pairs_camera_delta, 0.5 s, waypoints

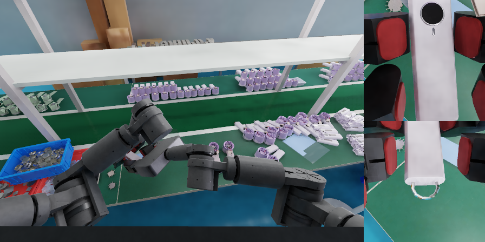R -223 180 759, -62 22 75, 59 -51 63, 75. L -278 175 790, -38 47 80, 63 -50 59, 13. Base. Camera 847, 0 -74 -68

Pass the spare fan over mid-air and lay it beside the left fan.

R: position x=-6 y=+4 z=+6 rotation rx=+0.3 ry=+0.2 rz=-0.3 grip=-3 | L: position x=-2 y=-1 z=+0 rotation rx=+0.5 ry=+0.4 rz=-0.3 grip=-8 | base forward=+0 left=+0 turn_left=+0.0
